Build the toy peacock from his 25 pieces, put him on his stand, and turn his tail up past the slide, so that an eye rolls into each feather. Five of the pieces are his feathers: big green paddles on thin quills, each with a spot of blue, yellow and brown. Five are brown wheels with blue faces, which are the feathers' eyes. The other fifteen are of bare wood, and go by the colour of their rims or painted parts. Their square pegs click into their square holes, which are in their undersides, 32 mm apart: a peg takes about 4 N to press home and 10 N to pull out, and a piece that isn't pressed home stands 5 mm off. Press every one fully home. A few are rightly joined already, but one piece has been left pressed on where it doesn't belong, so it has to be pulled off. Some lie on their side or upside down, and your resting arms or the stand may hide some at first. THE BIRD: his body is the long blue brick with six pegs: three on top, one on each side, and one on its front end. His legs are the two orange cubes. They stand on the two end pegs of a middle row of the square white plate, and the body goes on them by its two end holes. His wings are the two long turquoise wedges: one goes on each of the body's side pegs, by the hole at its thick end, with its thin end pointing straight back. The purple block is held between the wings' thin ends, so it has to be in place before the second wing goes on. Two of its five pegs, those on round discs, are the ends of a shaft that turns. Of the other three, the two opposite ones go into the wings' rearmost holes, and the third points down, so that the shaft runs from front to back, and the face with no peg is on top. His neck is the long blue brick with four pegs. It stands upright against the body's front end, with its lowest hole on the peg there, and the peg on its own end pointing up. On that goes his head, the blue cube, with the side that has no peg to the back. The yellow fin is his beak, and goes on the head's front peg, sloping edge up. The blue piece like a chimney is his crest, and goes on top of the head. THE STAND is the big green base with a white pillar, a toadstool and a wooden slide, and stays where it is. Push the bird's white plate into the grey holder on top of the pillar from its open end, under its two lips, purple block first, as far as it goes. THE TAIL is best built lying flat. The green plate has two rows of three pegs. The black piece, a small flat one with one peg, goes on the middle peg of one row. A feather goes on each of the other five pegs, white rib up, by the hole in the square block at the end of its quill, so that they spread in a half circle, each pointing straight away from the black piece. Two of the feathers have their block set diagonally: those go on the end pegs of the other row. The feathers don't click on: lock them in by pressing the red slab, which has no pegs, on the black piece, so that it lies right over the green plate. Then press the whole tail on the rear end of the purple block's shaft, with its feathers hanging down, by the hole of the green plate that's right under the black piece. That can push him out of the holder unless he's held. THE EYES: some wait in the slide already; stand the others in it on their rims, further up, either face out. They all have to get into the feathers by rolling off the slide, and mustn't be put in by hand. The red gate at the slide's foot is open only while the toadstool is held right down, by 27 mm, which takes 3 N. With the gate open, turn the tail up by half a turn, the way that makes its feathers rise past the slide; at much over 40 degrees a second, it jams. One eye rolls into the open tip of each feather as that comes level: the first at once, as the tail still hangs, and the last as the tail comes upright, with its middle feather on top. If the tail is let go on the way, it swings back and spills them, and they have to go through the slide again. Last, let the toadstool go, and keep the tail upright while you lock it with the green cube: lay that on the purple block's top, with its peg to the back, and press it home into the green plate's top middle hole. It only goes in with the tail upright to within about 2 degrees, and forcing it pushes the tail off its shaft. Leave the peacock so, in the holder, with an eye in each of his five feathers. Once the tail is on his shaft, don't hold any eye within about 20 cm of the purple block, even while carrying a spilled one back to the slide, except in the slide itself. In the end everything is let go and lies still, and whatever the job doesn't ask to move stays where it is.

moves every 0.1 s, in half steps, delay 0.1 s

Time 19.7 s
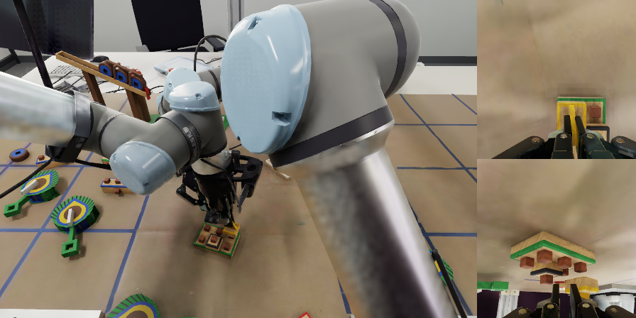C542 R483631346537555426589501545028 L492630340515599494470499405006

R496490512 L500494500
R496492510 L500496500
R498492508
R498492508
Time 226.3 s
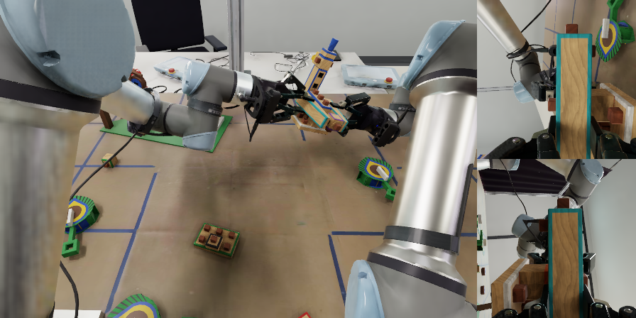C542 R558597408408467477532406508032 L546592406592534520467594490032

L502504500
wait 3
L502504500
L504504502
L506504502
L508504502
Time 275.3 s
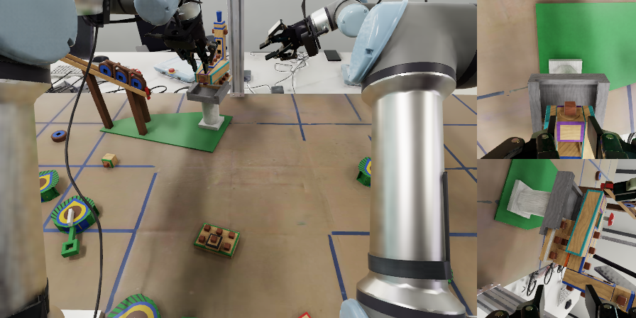C542 R517585482414549511450415484043 L470588452508596528404500528033

L498524496504500500500
L498520496
L498518496
L498514496
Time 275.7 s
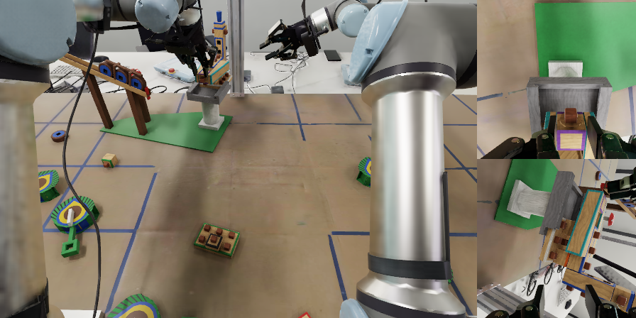C542 R517585482414549511450415484043 L469591452509595529404500528033

L500514498
L500512498
L500512498
L500512498
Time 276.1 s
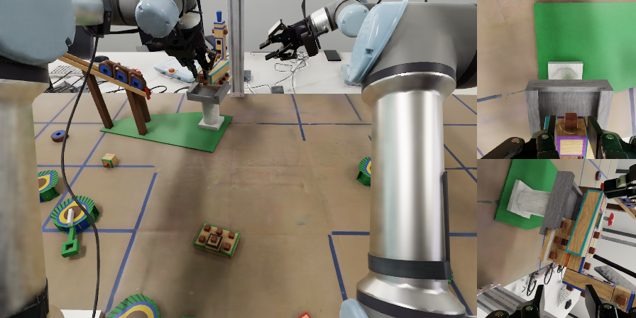C542 R517585482414549511450415484043 L469592451509595529404500528033

L500512500502500498500
L500512500
L500512500
L500510500
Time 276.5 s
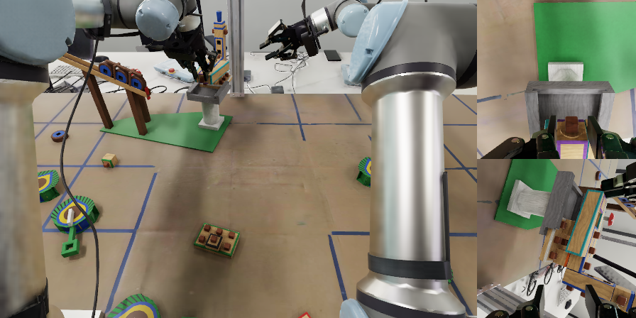C542 R517585482414549511450415484043 L469594451509595530404500528033

L500508500
L500508500
L500508500
L500508500
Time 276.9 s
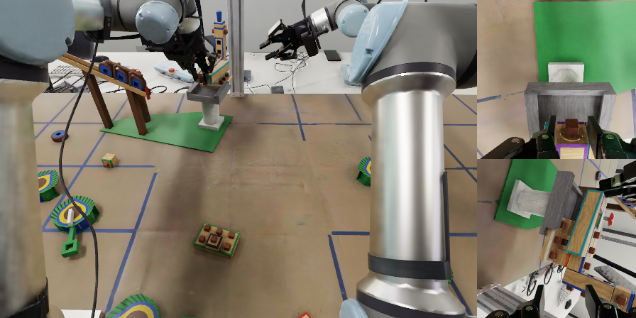C542 R517585482414549511450415484043 L469594451509595530404500528033

L500510500
L500510498
L500512498
L500512500
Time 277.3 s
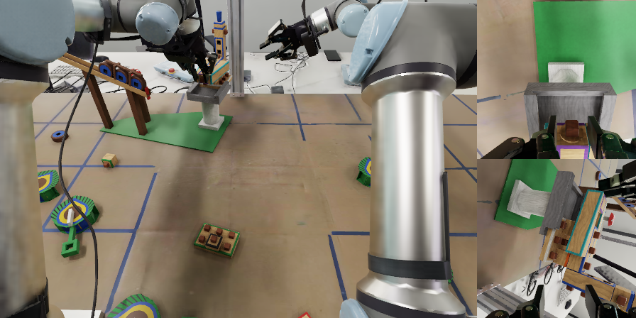C542 R517585482414549511450415484043 L469595451510595530404500528033

L500510500498500502467
L500508500498500502467
L500508500498500502467
L500506500
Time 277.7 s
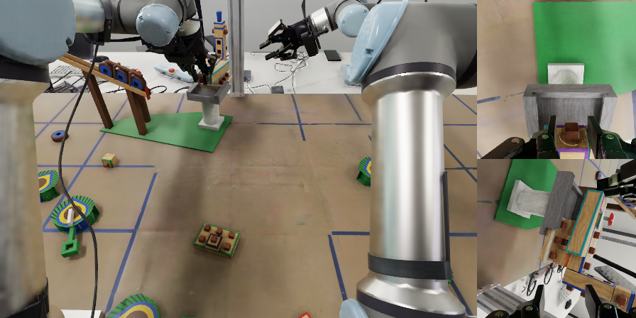C542 R517585482414549511450415484043 L469595451509595530404500528025

L500506500500500500475
L500506500500500500487
L500504500500500500487
L500504500500500500487
hold
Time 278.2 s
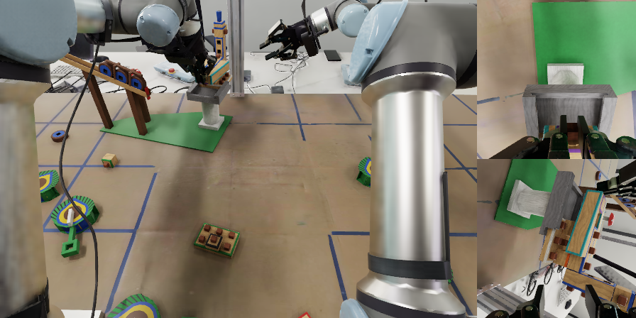C542 R517585482414549511450415484043 L469596451509595530404500528013

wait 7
L500500496
L498500492
L498500488
L496498484
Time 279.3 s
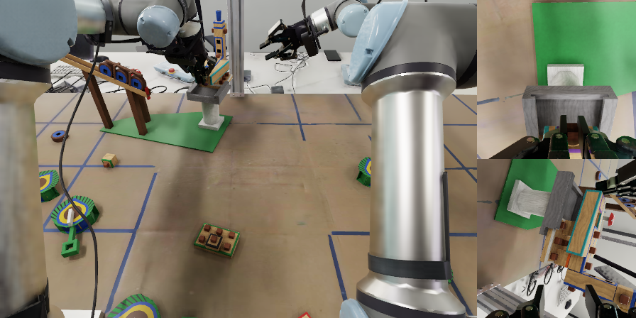C542 R517585482414549511450415484043 L469597451509595530404500528013

L496494484
L496494484
L496494484
L494494486
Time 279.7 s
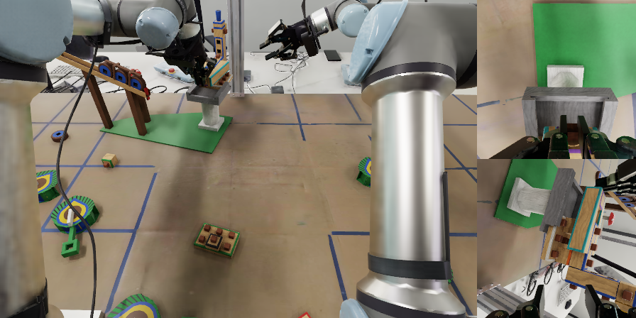C542 R517585482414549511450415484043 L469597449509595530404500528013

L494494486
L494494488
L494494488
L494494490
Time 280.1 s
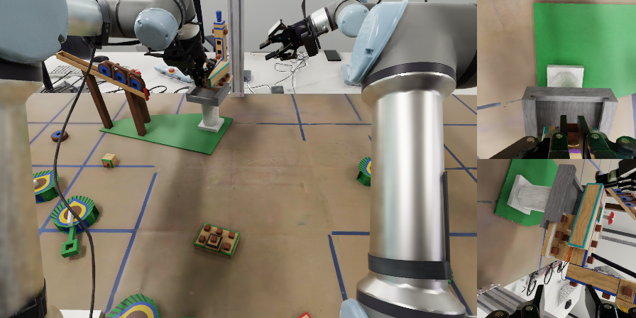C542 R517585482414549511450415484043 L468597448509595530404500529013

L496494490
L496494490
L496494492
L494494492
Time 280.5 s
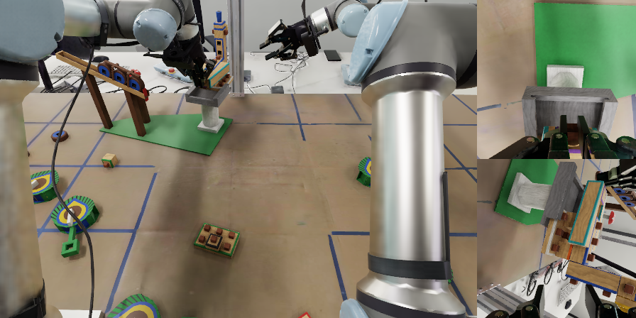C542 R517585482414549511450415484043 L468597447509595530404500529013

L494494492
L494494490
L494494490
L494494490
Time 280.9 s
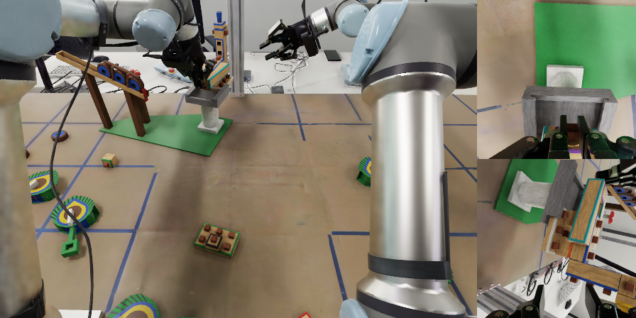C542 R517585482414549511450415484043 L468597446509595530404500529013

L494494490
L496494494
L496494496
L496494498
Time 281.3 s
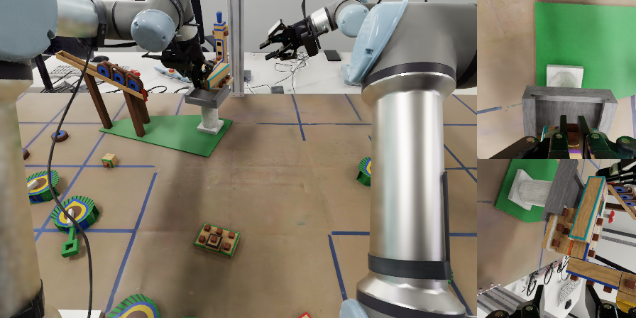C542 R517585482414549511450415484043 L468597445509595530404500529013

L496494498
L496494498
L496494498
L496494498
L496494498
L496494500
L498494500
L498494500
L498494500
L498494500
L496494500
L498492500
L498492502
L498490504
L500490506
L500488508
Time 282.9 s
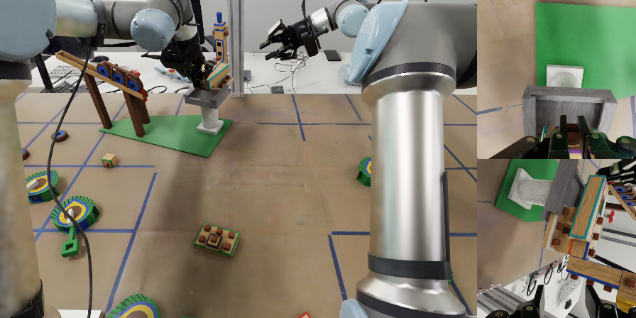C542 R517585482414549511450415484043 L468596445509595530404500529013

L502490510
L502492510
L502494510
L502496508
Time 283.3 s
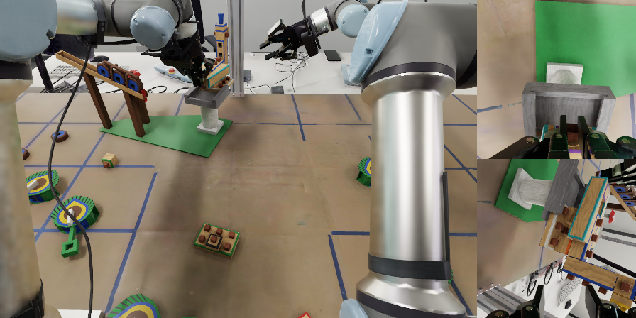C542 R517585482414549511450415484043 L468595446509595530404500529013

L502496508
L502496510
L502498508
L502498510
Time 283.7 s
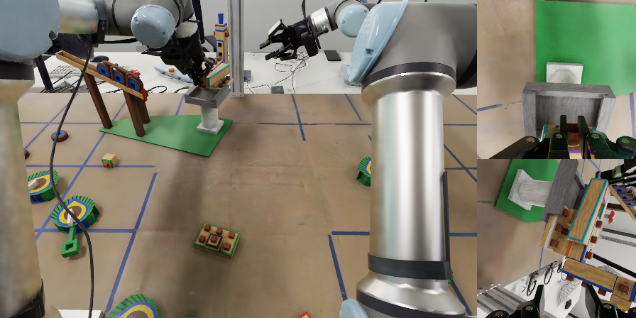C542 R517585482414549511450415484043 L468595446509595530404500528013

L502498510
L502498508
L502498510
L504498510
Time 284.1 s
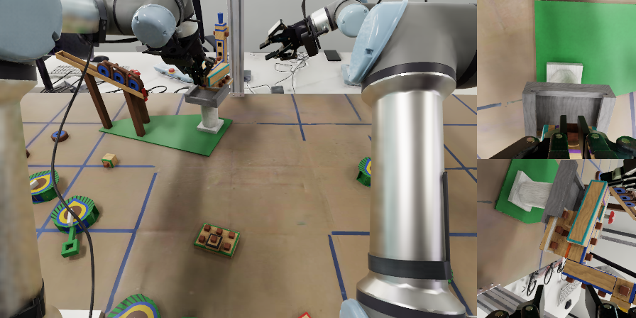C542 R517585482414549511450415484043 L468595447509595530404500528013

L504498508
L502498508
L502498506
L502498504
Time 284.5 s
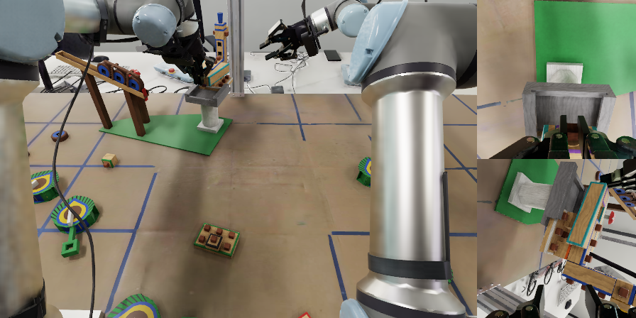C542 R517585482414549511450415484043 L468595448509595530404500528013

L502498502
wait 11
L500500504
L502500506
L502500508
L502500510
L502502508
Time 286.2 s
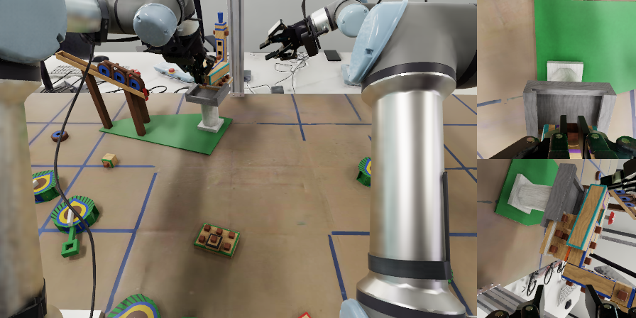C542 R517585482414549511450415484043 L469595449509595530404500528013

L502502508
L500502506
L500502506
L500502506
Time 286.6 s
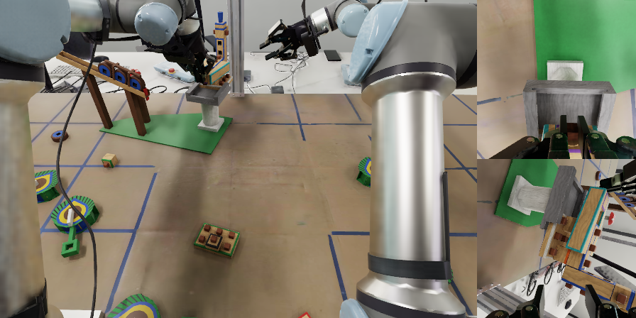C542 R517585482414549511450415484043 L469594450509595530404500528013

L500504506
L500504506
L500504504
L500502504
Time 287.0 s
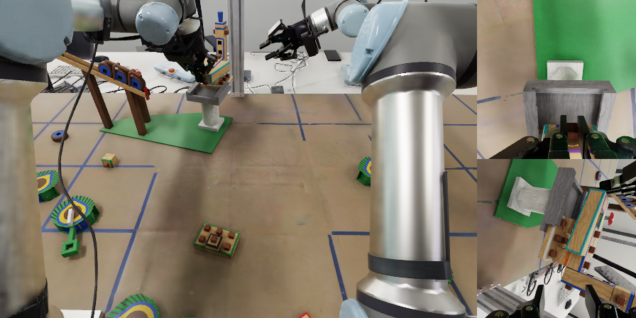C542 R517585482414549511450415484043 L469595451509595530404500528013

L500502504
L500502506
L500502506
L500502504
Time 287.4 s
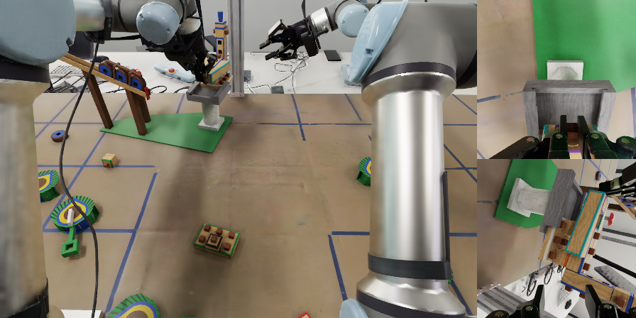C542 R517585482414549511450415484043 L469594452509595530404500528013

L500504502
hold
hold
hold
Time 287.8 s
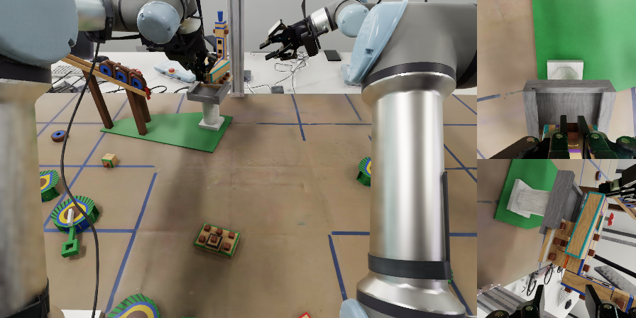C542 R517585482414549511450415484043 L470595452509595530404500528013

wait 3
L498500498
L498500496
L498500496
L496500494
L496500492
L496498492
L496496492
L496496492
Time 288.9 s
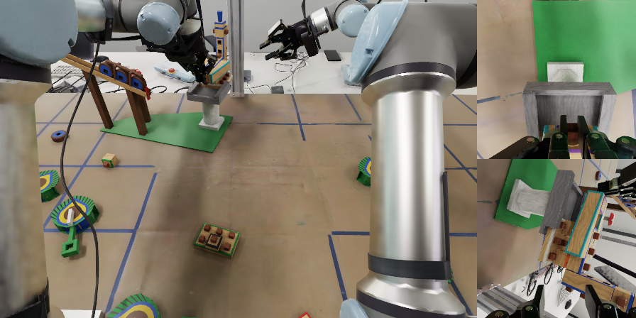C542 R517585482414549511450415484043 L469595451509595530404500528013

L496496492
L496496492
L496496492
L496496492
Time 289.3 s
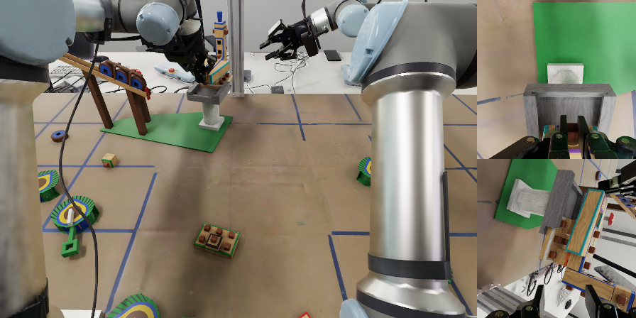C542 R517585482414549511450415484043 L469595451509595530404500528013

L496496492
L496496490
L496496492
L496496494
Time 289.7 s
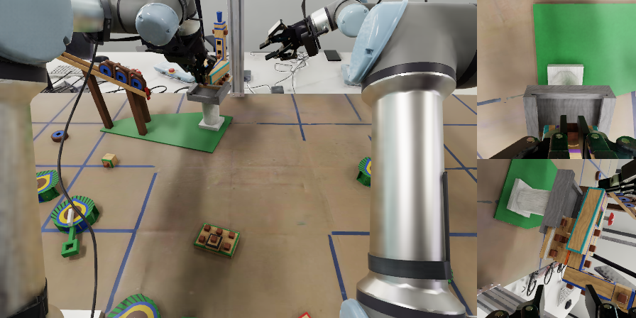C542 R517585482414549511450415484043 L469595450509595530404500528013

L496496496
L496496496
L496496498
L498498498
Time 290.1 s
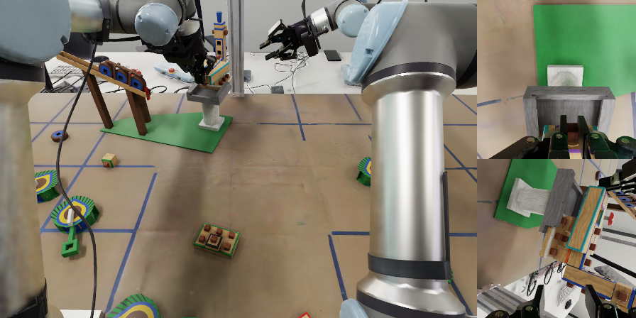C542 R517585482414549511450415484043 L469595449509595530404500528013

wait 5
L502502500
L500504496
L500504494
L500504492
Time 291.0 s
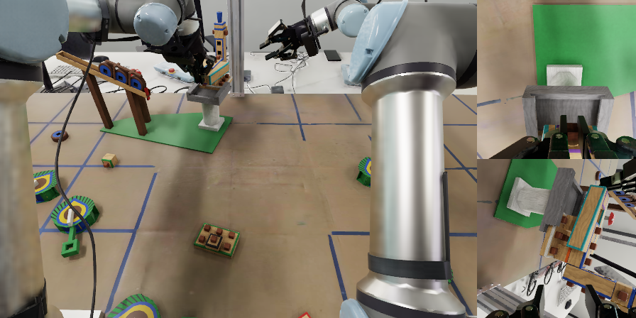C542 R517585482414549511450415484043 L468595449509595530404500528013

L498504490
L500502490
L498502490
L498502490
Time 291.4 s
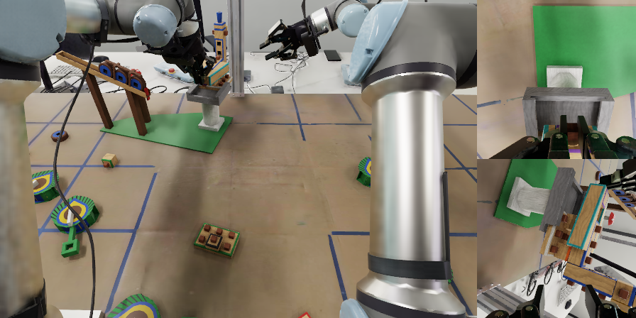C542 R517585482414549511450415484043 L468595448509595530404500528013

L498502492
L498502492
L498502492
L498502492
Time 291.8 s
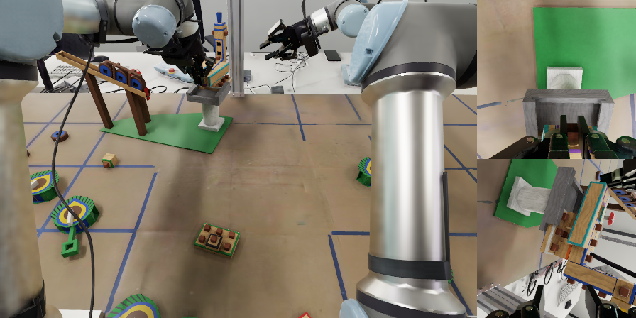C542 R517585482414549511450415484043 L468595447509595530404500528013

L498502492
L498500490
L498500490
L498500490
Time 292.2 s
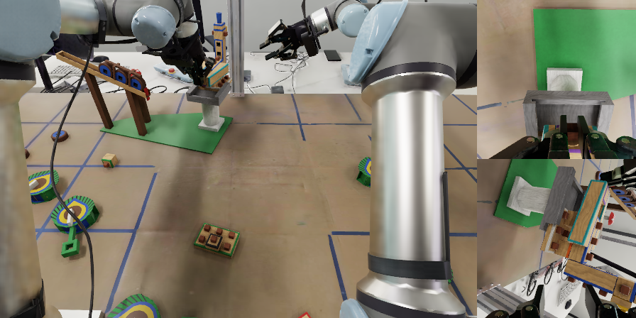C542 R517585482414549511450415484043 L468595446509595530404500528013

L498502492
L498502492
L498502494
L498502496
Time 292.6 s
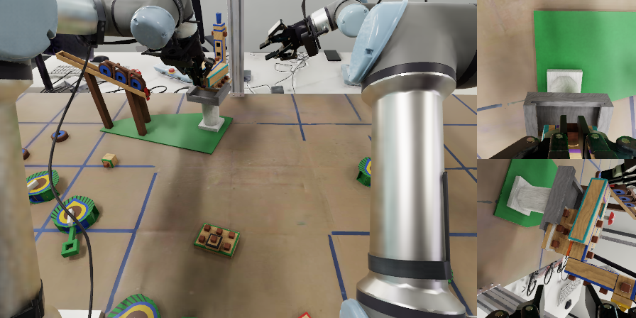C542 R517585482414549511450415484043 L468595445509595530404500528013

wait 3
L500500496
L500502492
L500502490
L500502488
L500500488
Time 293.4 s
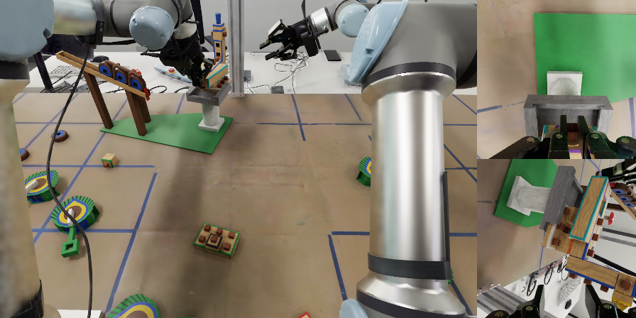C542 R517585482414549511450415484043 L467595444509595530404500528013

L498500488
L498500488
L498500490
L498500490
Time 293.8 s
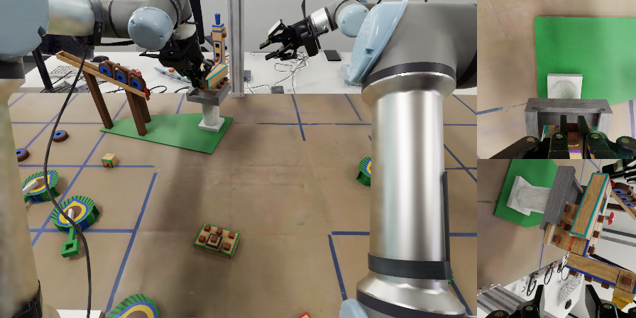C542 R517585482414549511450415484043 L467595443509595530404500528013

L498500492
L498500492
L498500492
L498500492
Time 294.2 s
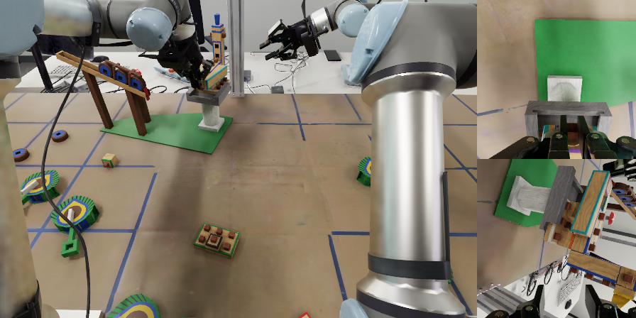C542 R517585482414549511450415484043 L467595442509595530404500528013

L498500492
L500500492
L500500494
L500500494
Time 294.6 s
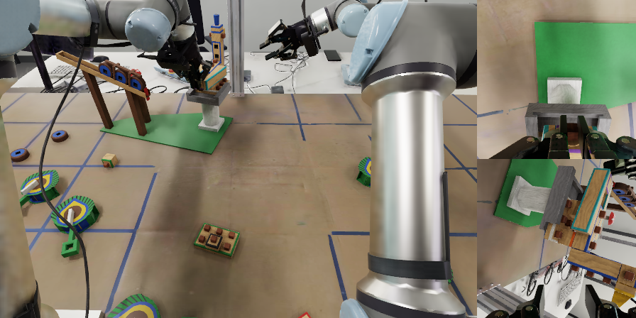C542 R517585482414549511450415484043 L466595441509595530404500528013

L500500494
L498500492
L500500494
hold
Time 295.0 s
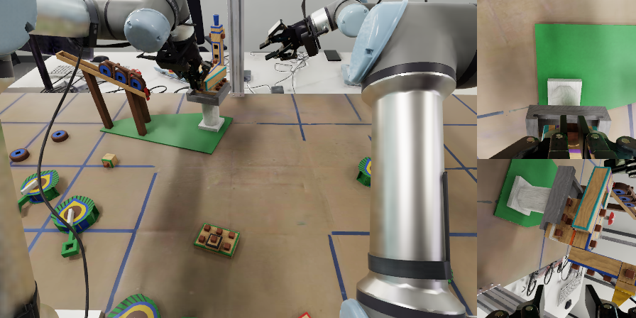C542 R517585482414549511450415484043 L466595440509595530404500528013

hold
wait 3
L500500496
L498500490
L496500486
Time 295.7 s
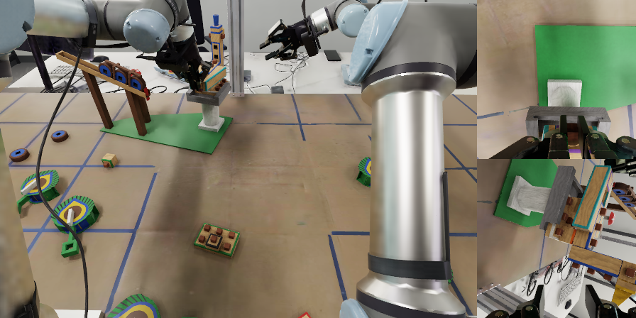C542 R517585482414549511450415484043 L466595439509595530404500528013

L494500482
L494500482
L494500480
L496500486
